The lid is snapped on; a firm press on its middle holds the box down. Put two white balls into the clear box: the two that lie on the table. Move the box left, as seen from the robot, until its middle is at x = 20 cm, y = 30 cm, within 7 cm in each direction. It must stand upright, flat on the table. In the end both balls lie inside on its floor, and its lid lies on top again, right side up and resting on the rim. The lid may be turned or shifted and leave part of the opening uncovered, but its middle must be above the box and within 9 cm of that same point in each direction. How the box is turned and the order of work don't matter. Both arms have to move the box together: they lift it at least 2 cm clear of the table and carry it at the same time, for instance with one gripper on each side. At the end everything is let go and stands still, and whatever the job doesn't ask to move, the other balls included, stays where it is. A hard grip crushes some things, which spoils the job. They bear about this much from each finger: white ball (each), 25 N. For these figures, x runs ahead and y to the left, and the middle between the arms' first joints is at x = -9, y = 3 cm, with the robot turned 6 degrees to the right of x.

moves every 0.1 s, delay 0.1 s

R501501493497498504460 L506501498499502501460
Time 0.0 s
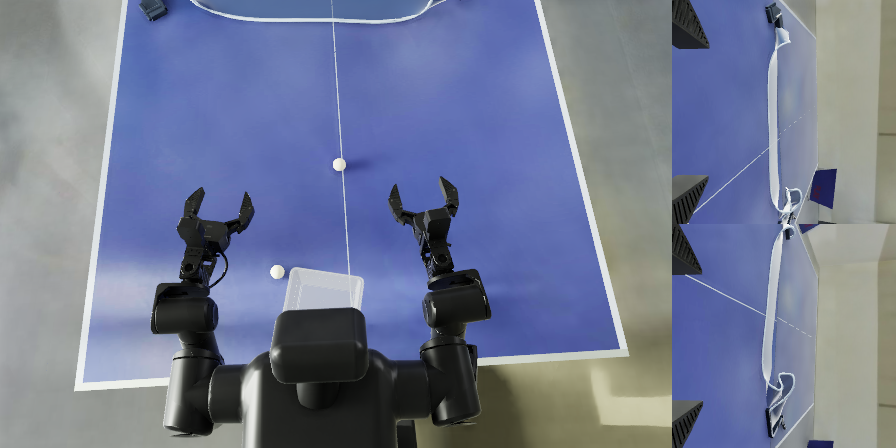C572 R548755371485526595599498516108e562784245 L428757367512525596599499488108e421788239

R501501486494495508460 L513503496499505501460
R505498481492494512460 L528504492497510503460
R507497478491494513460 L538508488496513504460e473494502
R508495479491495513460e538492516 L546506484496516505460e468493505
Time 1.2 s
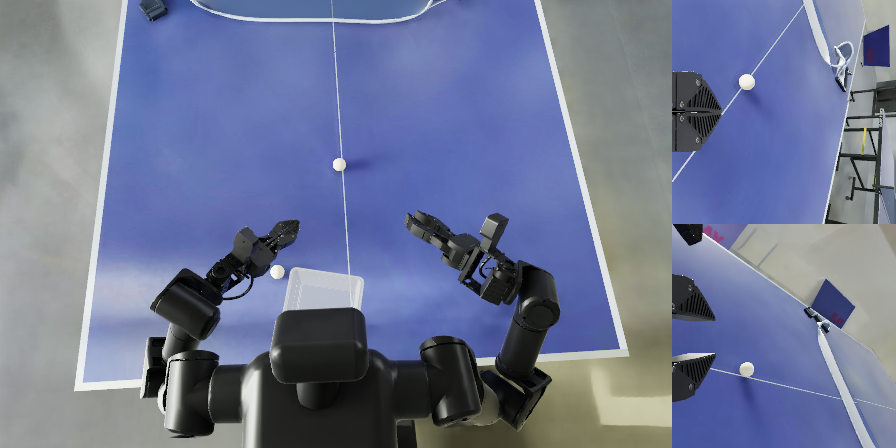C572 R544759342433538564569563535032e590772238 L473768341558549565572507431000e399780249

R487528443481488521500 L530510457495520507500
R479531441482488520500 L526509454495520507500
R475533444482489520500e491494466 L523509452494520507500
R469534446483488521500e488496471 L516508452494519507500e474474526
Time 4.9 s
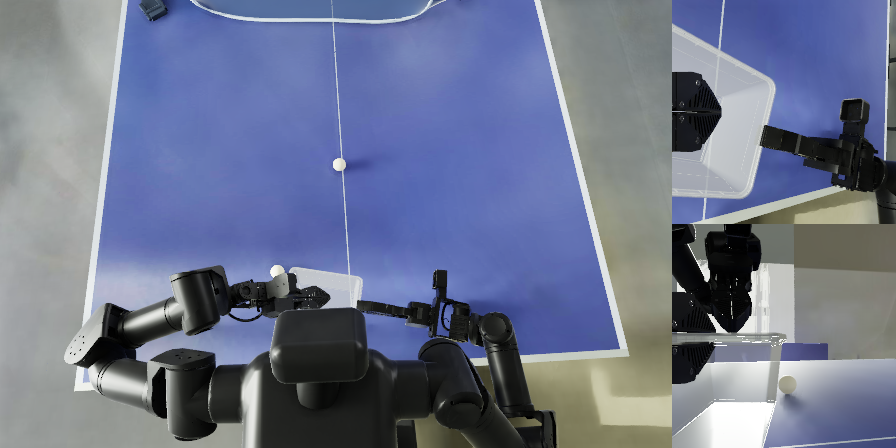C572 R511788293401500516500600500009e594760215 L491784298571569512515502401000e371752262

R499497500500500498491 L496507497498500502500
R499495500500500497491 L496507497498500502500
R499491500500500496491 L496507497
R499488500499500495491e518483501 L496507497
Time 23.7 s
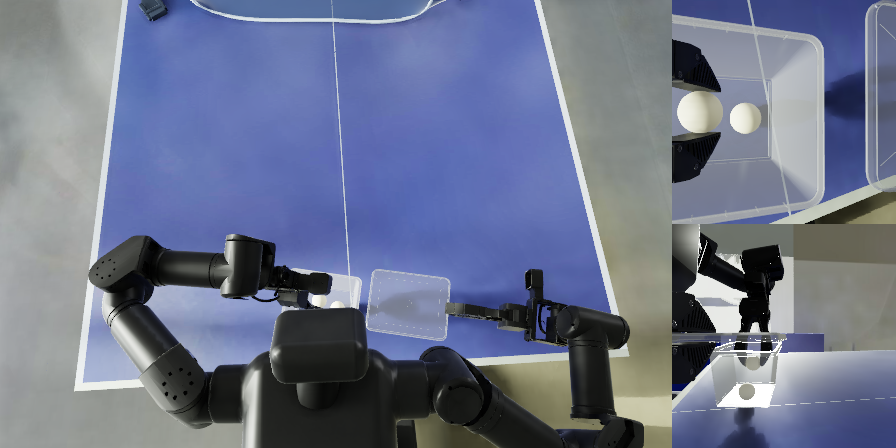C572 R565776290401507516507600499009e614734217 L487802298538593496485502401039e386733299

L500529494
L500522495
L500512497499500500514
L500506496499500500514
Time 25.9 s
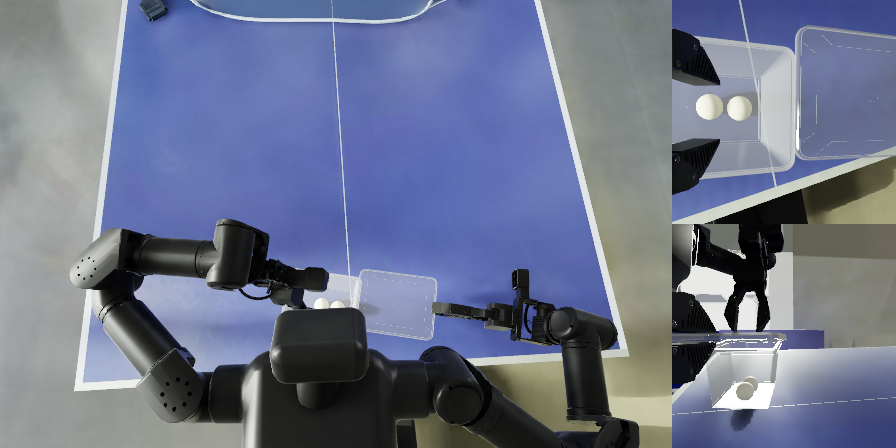C572 R554777291402508516508600499009e613735216 L487779295540591493485499401052e385718301

R443503500 L511476502500500494500e494482495
R443502500 L504489501
R443501503499500503491 L501497501
R443501503499500503491
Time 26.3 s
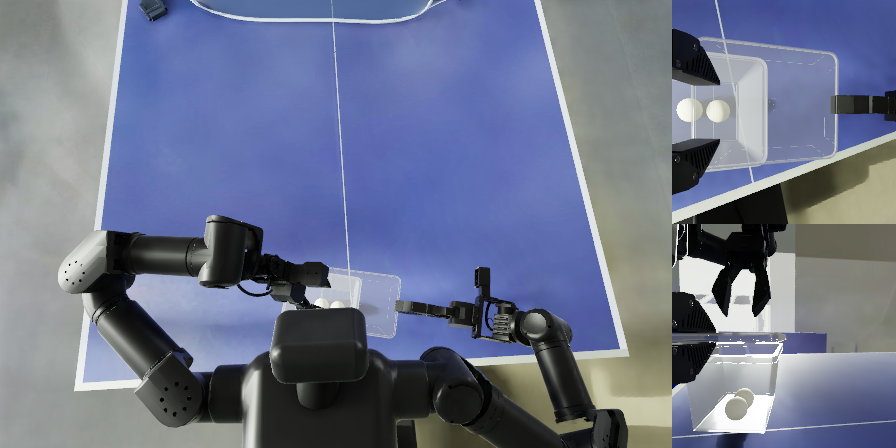C572 R532779292401506515506600500009e612736216 L490771296546588493485500401052e383712300

R444501502
R458499501e494516504 Le497492497
R471498501499501503491e494513502 Le497491497
R487498502499502502491
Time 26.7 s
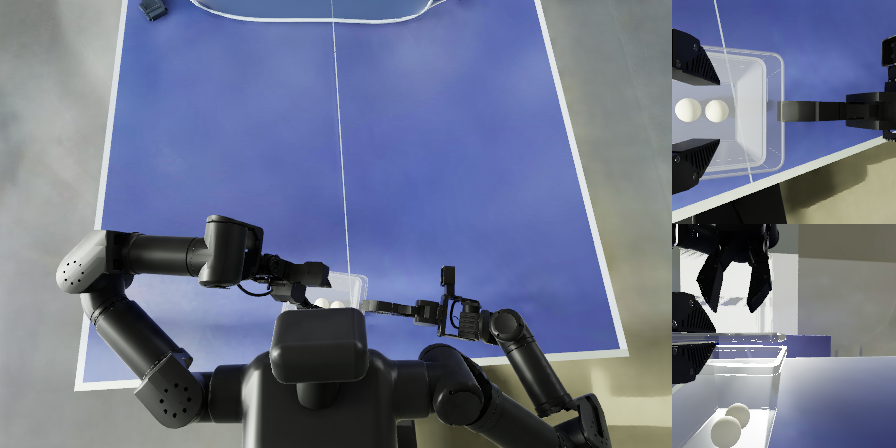C572 R513779293401505514505600501009e611742218 L490771296546588493485500401052e383711300

R496500501
R501501502
R501500502
R501500502
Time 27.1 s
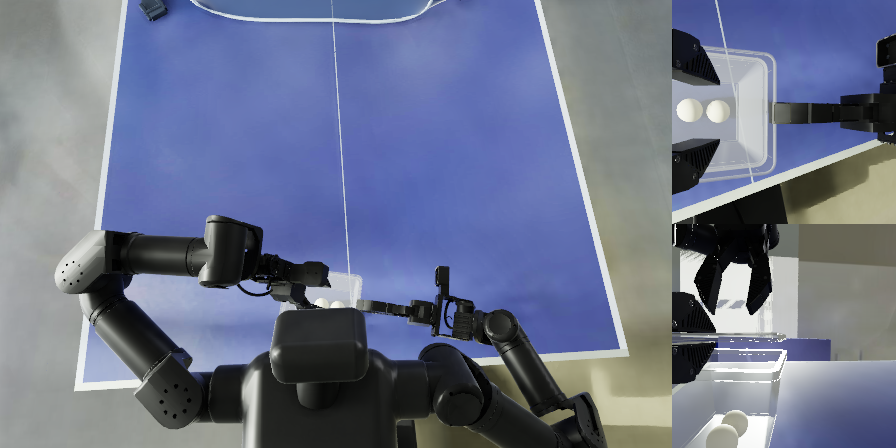C572 R510779293401504514504600501009e610744219 L490771296546588493485500401052e383710300

R501500502
hold
hold
hold
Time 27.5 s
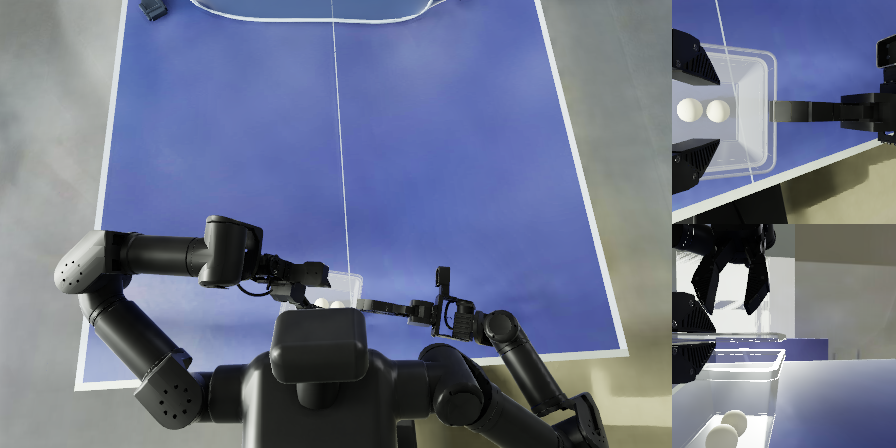C572 R510779293401504516504600500009e610743219 L490771296546588493485500401052e383710299

hold
hold
R500507500 L500505500
R500514500 L500510500
R500516501500500502491 L500516499
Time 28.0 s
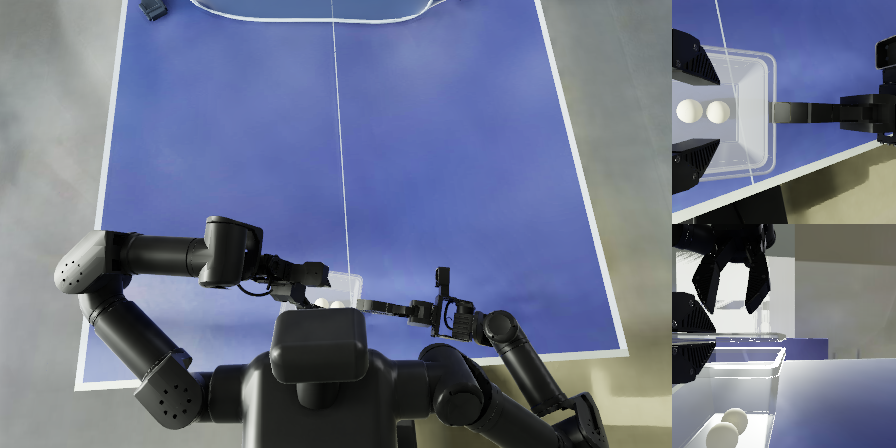C572 R510781293401504516504600500009e610743219 L490772296546588493485500401052e383711299

R500513501 L500518499
R500510501500500502491 L499519498
R500507501500500503491 L499519498
R501506501500500502514 L500517498
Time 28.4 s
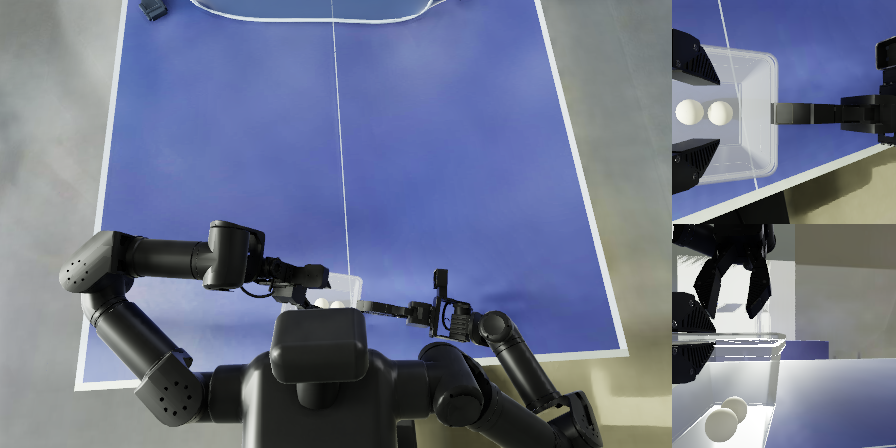C572 R510785293401501515501600500009e609746220 L490779297546588493485501401052e382715299

R501505500500500500509 L500514498
R501504499500500500507 L499512498
R500502499 L499511498
L499511499
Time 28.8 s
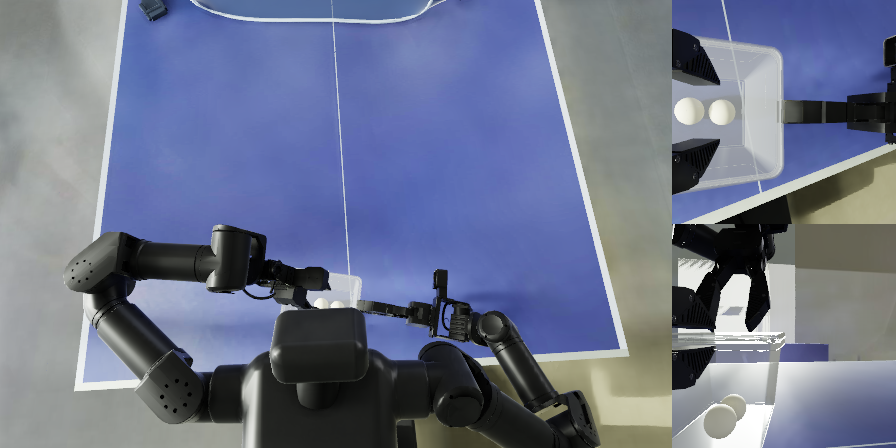C572 R511786293401500516500600500017e609747220 L490784296546588493485500401052e382718298

L498512499
L498508499
L497507498
L497506498
